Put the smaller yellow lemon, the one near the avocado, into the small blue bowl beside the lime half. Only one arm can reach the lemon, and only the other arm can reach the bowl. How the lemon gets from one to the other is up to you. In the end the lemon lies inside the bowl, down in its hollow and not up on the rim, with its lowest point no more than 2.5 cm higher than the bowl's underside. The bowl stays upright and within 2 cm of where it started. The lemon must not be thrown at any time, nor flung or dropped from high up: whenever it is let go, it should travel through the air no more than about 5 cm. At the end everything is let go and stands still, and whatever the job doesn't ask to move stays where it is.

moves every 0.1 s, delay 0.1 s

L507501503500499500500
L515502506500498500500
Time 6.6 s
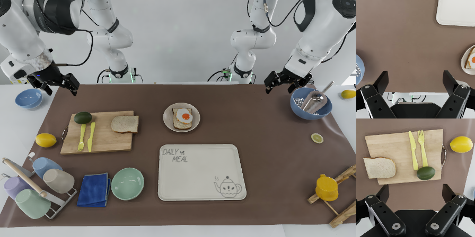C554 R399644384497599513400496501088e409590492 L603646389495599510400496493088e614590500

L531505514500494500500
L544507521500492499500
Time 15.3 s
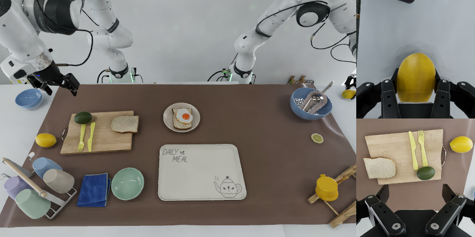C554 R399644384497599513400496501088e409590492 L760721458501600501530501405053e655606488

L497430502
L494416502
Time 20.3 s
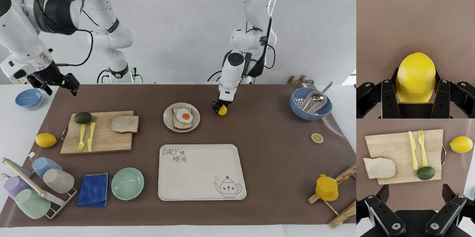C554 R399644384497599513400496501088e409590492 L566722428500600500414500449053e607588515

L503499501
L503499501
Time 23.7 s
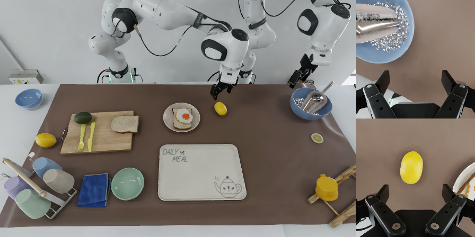C554 R562697430499600502415500447088e457612480 L651675430502600496416500446084e615592547

R508519493498502499500 L504498495503503502500
R506512494497502499500 L504498495503503501500
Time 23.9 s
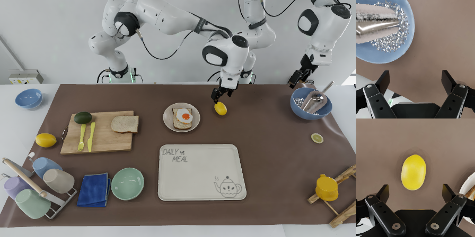C554 R564702429499600503415501447088e458614479 L651675430502600496416500446084e615592547

R504505495497502499500 L503498494503503501500
R503502495497501499500 L501499495502502501500
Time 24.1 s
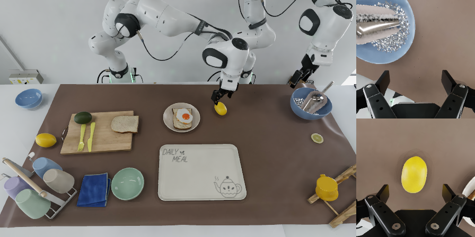C554 R564704429499600503415501448088e459615478 L652675430502600497415500447084e615592546

R502501496 L499500496
R502501496 L498500498
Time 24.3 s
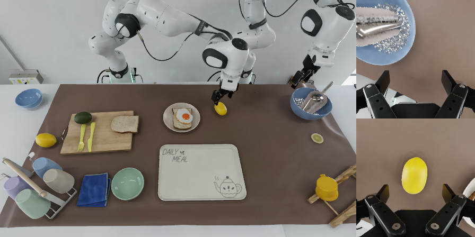C554 R564704429500600503415501448088e459615478 L653675429502600499415501448084e616591544

R502501497 L496500500
R501501497 L496499501
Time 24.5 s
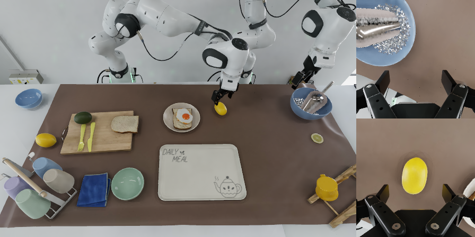C554 R565704429500600502415501448088e459615478 L653675429502600500415501448084e616591542

R501502498 L497499502
L497499502
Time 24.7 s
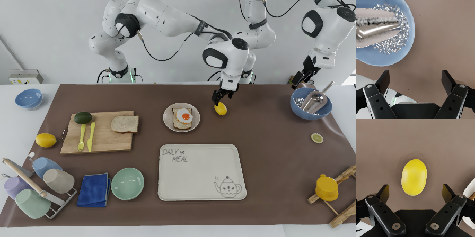C554 R565704428500600501415501448088e459615478 L653675429502600500414501448084e616591542

L498499502
L498499502
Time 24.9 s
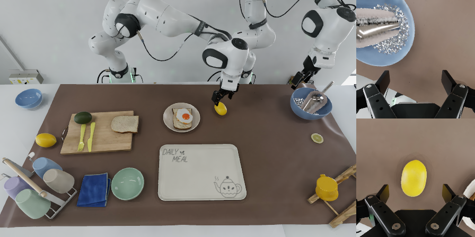C554 R565705428500600500414500448088e459615478 L653675429502600500414501448084e616591542

L498499502
L497499502
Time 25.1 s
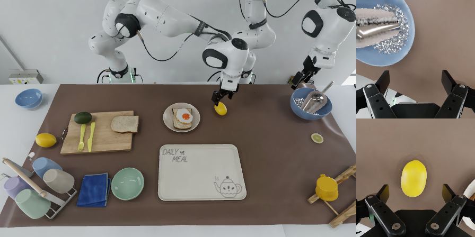C554 R565705428500600500414500448088e459615478 L653675429501600500414501448084e616591542

L497499502
L497499502
L498499502
L498500502
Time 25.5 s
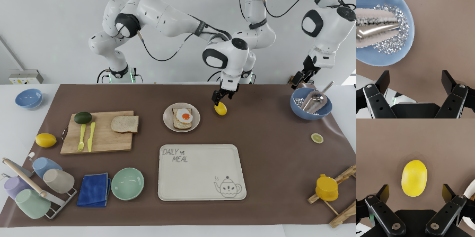C554 R565705428500600500414500448088e459615478 L652675429501600499414501448084e616591543

L498501502
L499502502
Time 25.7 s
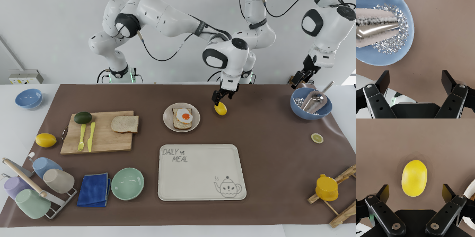C554 R565705428500600500414500448088e459615478 L652674429501600499414500448084e616591543

hold
hold
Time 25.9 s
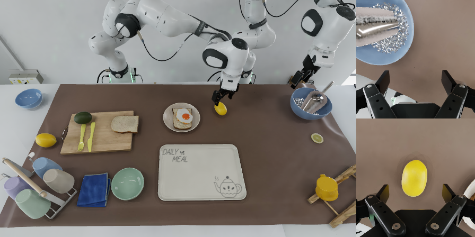C554 R565705428500600500414500448088e459615478 L652675429501600499414500448084e616591544

hold
hold
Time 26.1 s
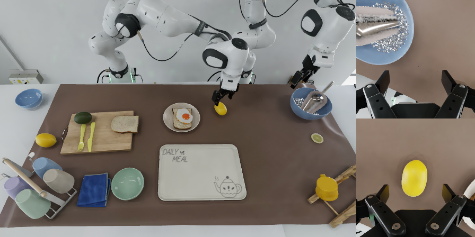C554 R565705428500600500414500448088e459615478 L652675429501600499414500448084e616591544

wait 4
R500506501
R500512501
R500524502
R501533502
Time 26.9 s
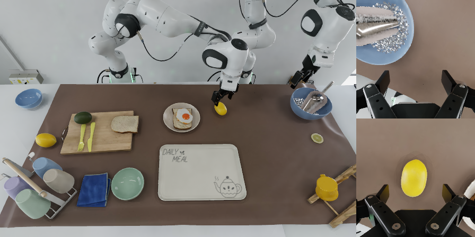C554 R565706428500600500414500448088e459615478 L652675429501600499414500448084e616591544

R502538501
R502540500
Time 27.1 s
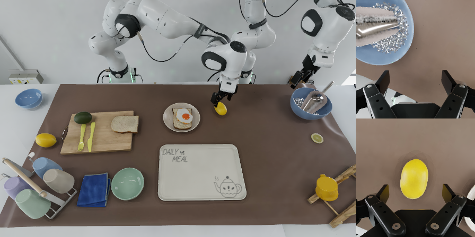C554 R564710429500600500415500448088e459615478 L652675429501600499414500448084e616591544

R502534499
R502528498
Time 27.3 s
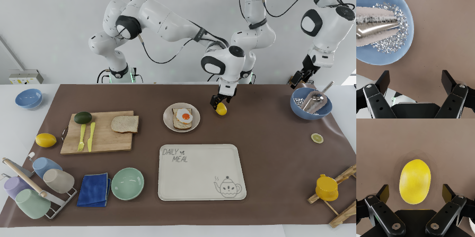C554 R564716430500600501415500448088e460617477 L652675429501600499414500448084e616591544

R502519497
R502513496
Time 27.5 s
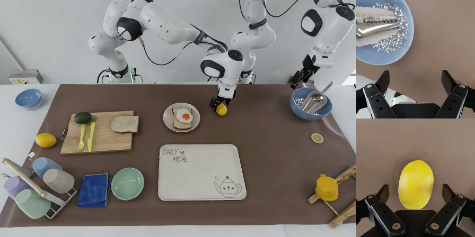C554 R565720430500600501415501448088e460618476 L652675429501600499415500448084e616591544

R502508495
R502506495
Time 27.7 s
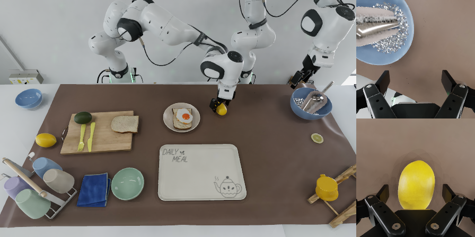C554 R565721431500600501415501448088e461618476 L652675429501600499415500448084e616591544

R501505495
R501505495
R501505495
R501504496
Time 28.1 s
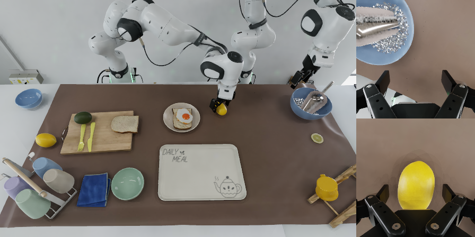C554 R565721430500600501415501448088e461618476 L652675429501600499415500448084e616591544

R502503498
R502502499
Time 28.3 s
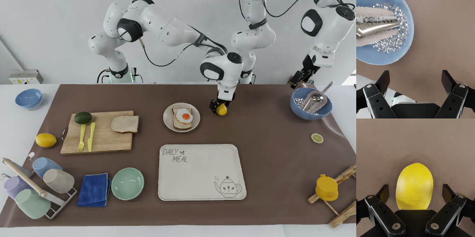C554 R564722429500600501414501448088e461619476 L652675429501600499415500448084e616591544

R503500500
R503499500
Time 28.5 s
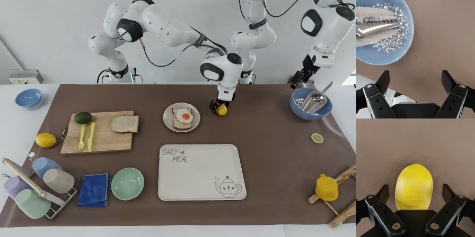C554 R564723429500600501414500448088e461619476 L652675429501600499415500448084e616591544

R502498500
R502498499
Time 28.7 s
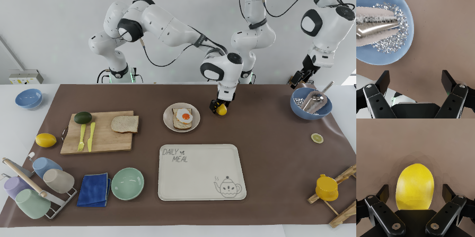C554 R565723430500600500414500448088e461619476 L652675429501600499415500448084e616591544

R501499499
hold
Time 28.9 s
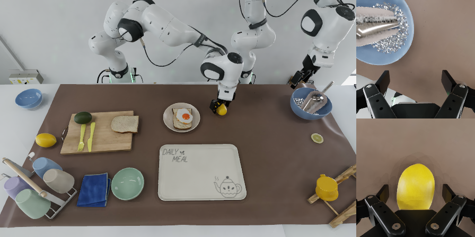C554 R565722429500600500414500448088e461619476 L652675429501600499415500448084e616591544

hold
hold
